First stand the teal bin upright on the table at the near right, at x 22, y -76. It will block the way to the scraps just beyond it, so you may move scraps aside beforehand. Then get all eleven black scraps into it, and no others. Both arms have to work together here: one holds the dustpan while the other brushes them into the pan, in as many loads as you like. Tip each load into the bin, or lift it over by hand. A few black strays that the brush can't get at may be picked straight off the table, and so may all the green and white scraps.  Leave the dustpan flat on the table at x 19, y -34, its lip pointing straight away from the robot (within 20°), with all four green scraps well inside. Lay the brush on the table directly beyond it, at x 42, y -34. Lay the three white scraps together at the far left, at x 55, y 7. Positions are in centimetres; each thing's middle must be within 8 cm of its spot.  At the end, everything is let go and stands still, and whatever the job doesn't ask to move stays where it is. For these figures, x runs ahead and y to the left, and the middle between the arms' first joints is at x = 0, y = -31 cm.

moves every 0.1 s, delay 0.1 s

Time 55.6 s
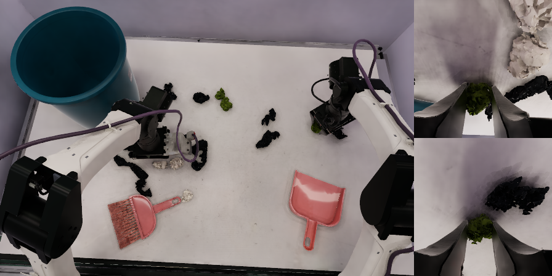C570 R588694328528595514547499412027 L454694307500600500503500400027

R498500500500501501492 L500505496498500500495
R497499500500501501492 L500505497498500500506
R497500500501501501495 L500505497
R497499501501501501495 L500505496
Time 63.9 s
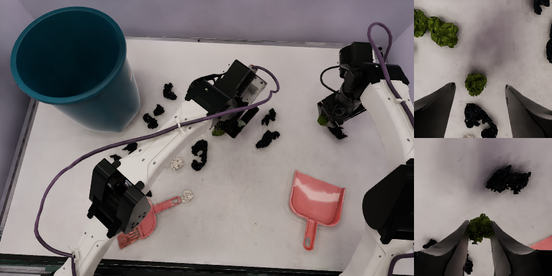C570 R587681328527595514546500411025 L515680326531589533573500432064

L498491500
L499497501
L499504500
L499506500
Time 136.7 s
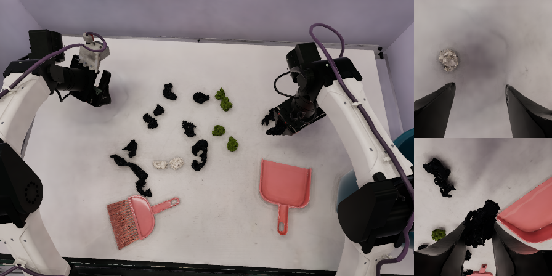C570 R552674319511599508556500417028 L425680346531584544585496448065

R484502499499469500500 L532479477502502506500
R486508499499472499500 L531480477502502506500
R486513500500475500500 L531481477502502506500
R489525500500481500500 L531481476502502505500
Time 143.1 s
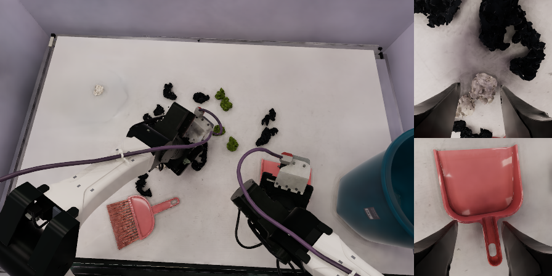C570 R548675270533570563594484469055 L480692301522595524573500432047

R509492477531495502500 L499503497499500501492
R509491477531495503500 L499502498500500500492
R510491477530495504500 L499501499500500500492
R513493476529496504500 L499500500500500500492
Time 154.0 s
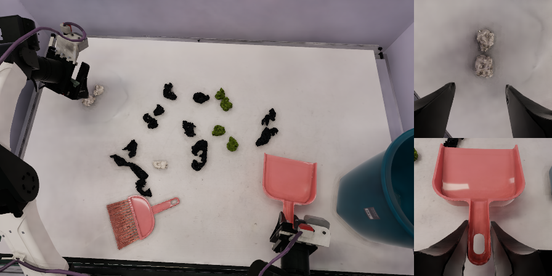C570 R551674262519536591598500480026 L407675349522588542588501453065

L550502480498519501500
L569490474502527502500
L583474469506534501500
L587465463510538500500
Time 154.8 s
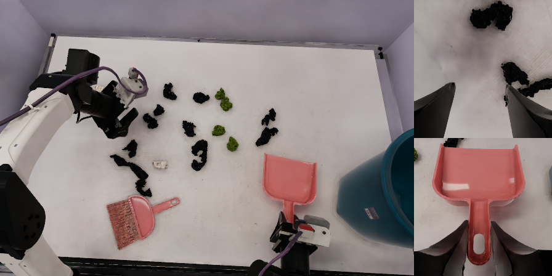C570 R551674262519536591598500480026 L445680318536592517551496414065

L554493443507536496500
L544493450507531495500
L535492461507526495500
L525492475506519495500
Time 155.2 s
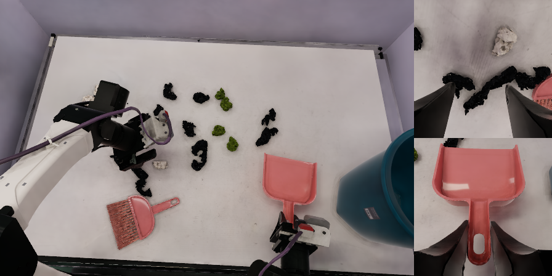C570 R551674262519536591598500480026 L456681299540592506524496403065

L518490489506513495500
L513490497505509495500
L510490499504506495500
L510490498504506496500
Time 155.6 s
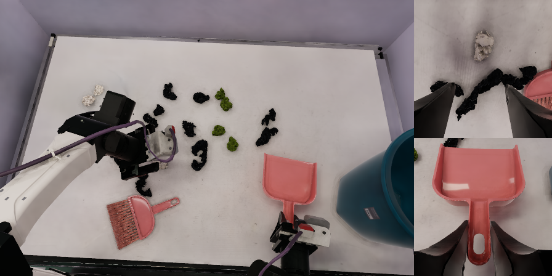C570 R551674262519536591598500480026 L458682297541591505517498402065

L510490498503505496500
L509490497503505496500
L509491498503504496500
L507493498502503497500
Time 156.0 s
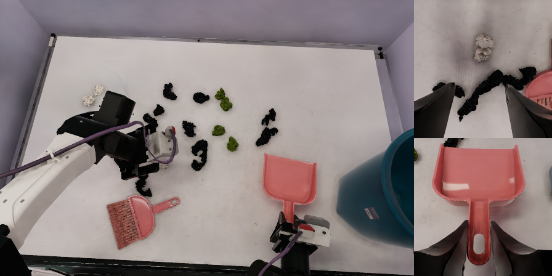C570 R551674262519536591598500480026 L460680296543590506514499401065

L504498498
hold
L499502500
hold
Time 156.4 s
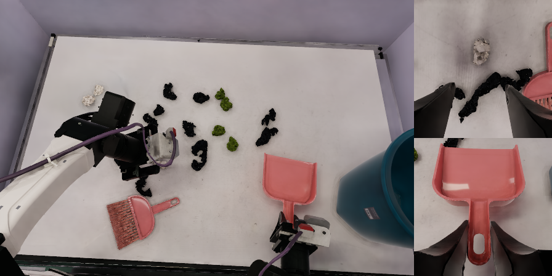C570 R551674262519536591598500480026 L461679296545589506513500401065

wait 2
L508511502500500500495
L516520504500500500495
L521528505499500500492
L520534505498498501495
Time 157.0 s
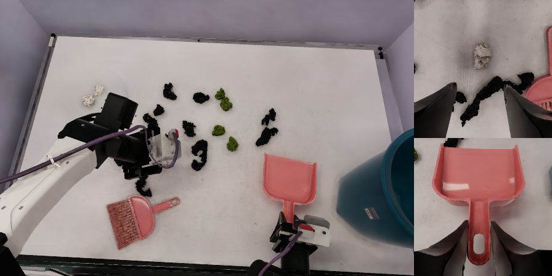C570 R551674262519536591598500480026 L465681296546588506510502400059

L514533505497497501500
L510529505498496501500
L507523505499496502500
L506521504499496502500
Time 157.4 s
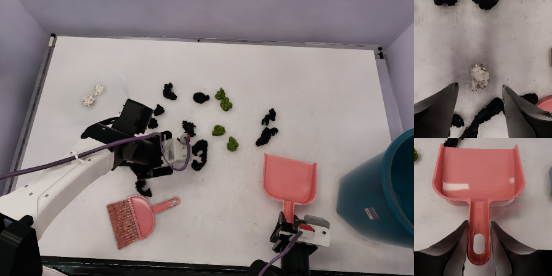C570 R551674262519536591598500480026 L469688297547588505510501400056

L502517503499496502495
L499515502498496503495
L496512501498496503492
L496511501498497503492
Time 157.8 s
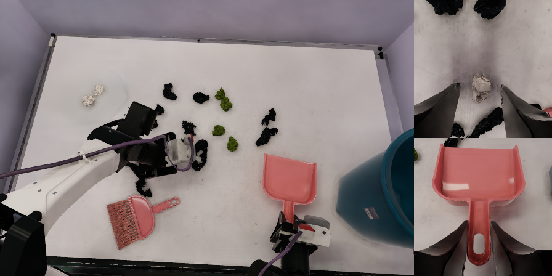C570 R551674262519536591598500480026 L471690297548588506510501401050

L496511500498497503492
L495511500498497503492
L496510499498497503492
L497507499498498503492
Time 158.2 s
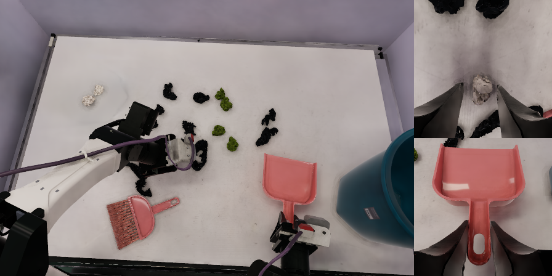C570 R551674262519536591598500480026 L470692298546588506512501401038

L498503500499499502492
L499500500500500501492
L500499501500500500492
L500499502501501500492
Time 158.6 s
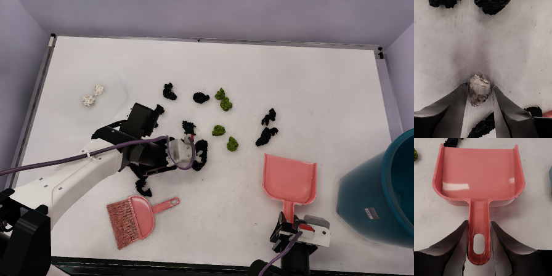C570 R551674262519536591598500480026 L470692297545589505514499401028

L499499503501501500492
L500499503502501500492
L500499503502501500492
L500499503502501500492
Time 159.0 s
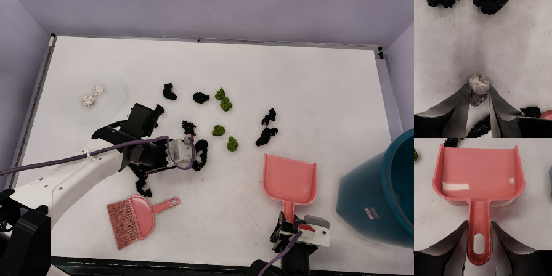C570 R551674262519536591598500480026 L470692297545589505514499401020

L500499503501501500492
L500499503501501500492
L500499503501501500495
L500499502501501500506
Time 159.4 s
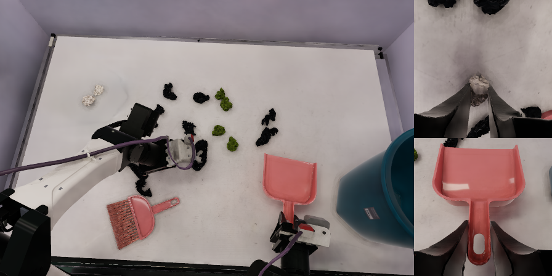C570 R551674262519536591598500480026 L470692297545589505514499401018

L500486502
L500473502
L500460501
L500451498
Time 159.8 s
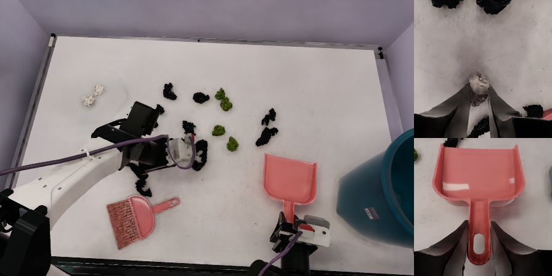C570 R551674262519536591598500480026 L470690299544589506512500401018

L499459494
L498469492
L498480491
L498486492
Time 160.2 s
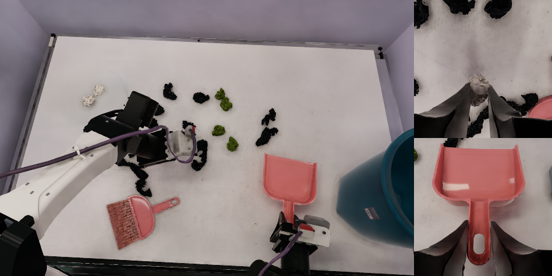C570 R551674262519536591598500480026 L470683299544590506512500401018

L499486494
L499485496
L500486497
L501487499
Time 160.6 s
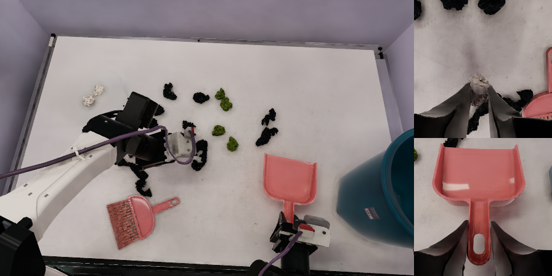C570 R551674262519536591598500480026 L470681297544590505512499401018

L501493500
hold
L501502499
L501503499
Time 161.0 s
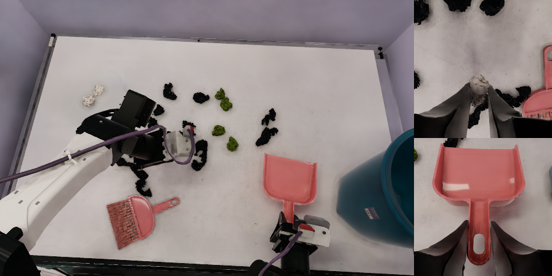C570 R551674262519536591598500480026 L470679298544589506512501401018

L502503499
L502502499
L502502499
L501502500
L500503500
L500503500
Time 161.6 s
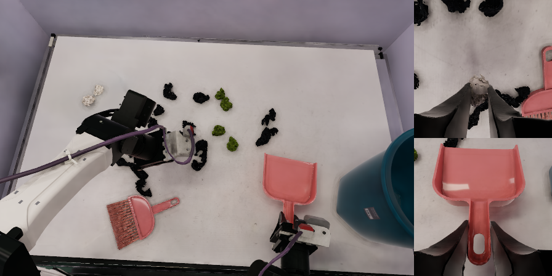C570 R551674262519536591598500480026 L470679297545589506512500401018

L500502500
L490502510500496500500
L480502520500491500500
L472502529500488500500
L467503534500485501500
L467503533499486501500
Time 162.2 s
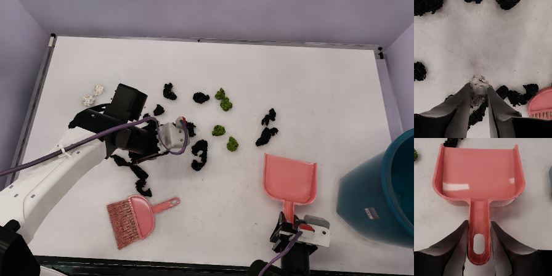C570 R551674262519536591598500480026 L464678304545589511522501403018

L468504531499486501500
L467503531499486501500
L466504529499485501500
L466504529498485502500
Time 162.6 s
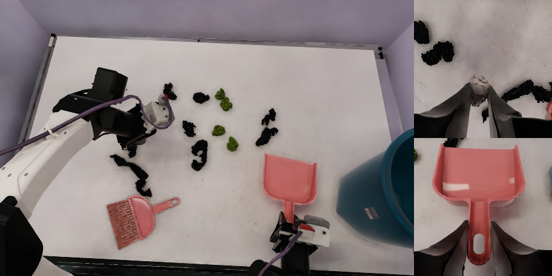C570 R551674262519536591598500480026 L455678315544588518536501407018

L466504529498485502500
L465504529498485502500
L463505528498485503500
L462506527497485503500
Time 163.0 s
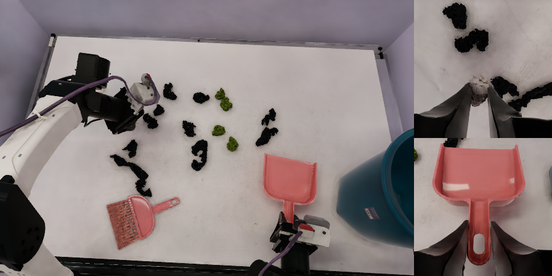C570 R551674262519536591598500480026 L447677326542587524549500413018

L462505528497484503500
L463506527497484503500
L462506526497484503500
L462506526497484503500
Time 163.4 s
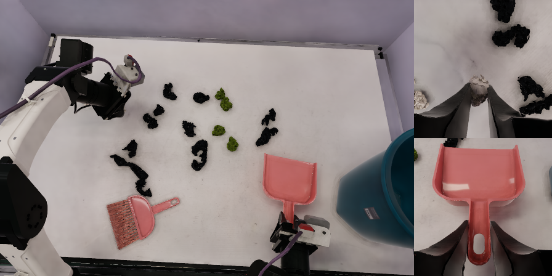C570 R551674262519536591598500480026 L438677336539587530561500421018

L461506526497484503500
L463509525497484503500
L464511522496485503500
L470518517496487503500
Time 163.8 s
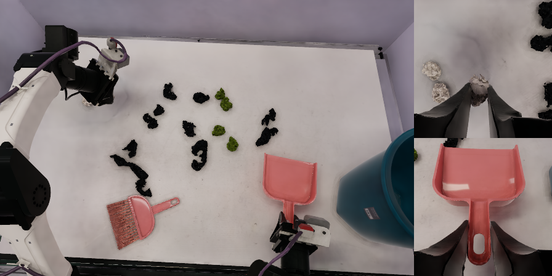C570 R551674262519536591598500480026 L429677346534587536572500430018

L474524513496489503500
L481530505496492503500
L485532504497494503500
L488530505499496503500
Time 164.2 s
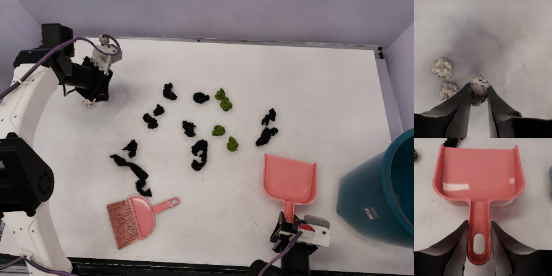C570 R551674262519536591598500480026 L425683349531588535577498436018

L490530504500497503500
L490526502500497503500
L490521500499498503500
L490515501500498504523
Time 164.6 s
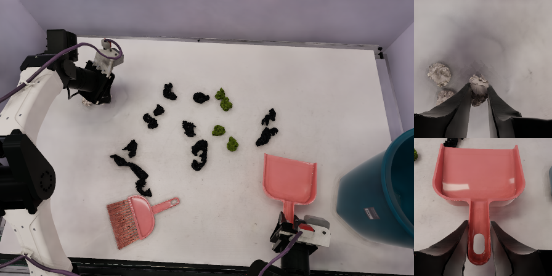C570 R551674262519536591598500480026 L425688350531588535577498437018

L490512501500498504523
L490512501499498504518
L491512499499498503500
L492511499499498503500
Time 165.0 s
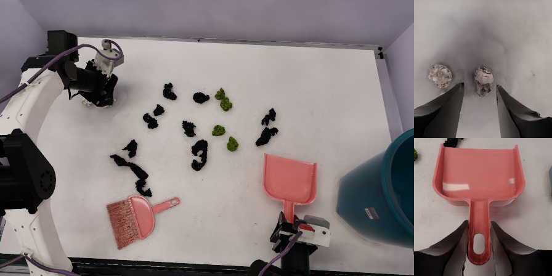C570 R551674262519536591598500480026 L424689350530588536578499437040

L494508499
L496504500
L498489499
L499475497
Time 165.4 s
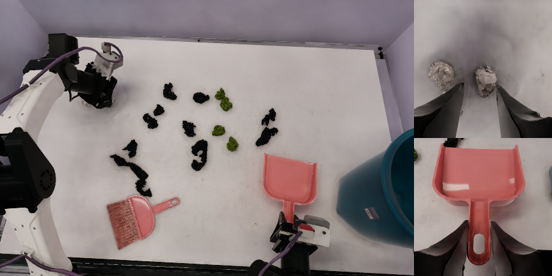C570 R551674262519536591598500480026 L422691350528589536579501438040

L498461495500500499525
L497447495500500499524
L498451497501501500517
L501463495
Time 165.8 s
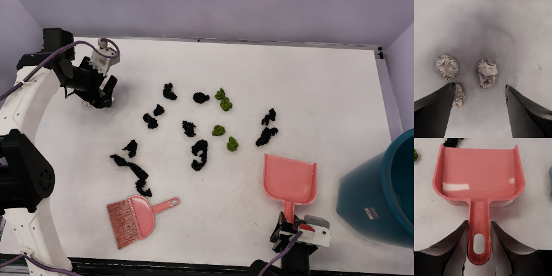C570 R551674262519536591598500480026 L420683351527589536579501439065

L503477492
L504482491
L504481495
L503481497
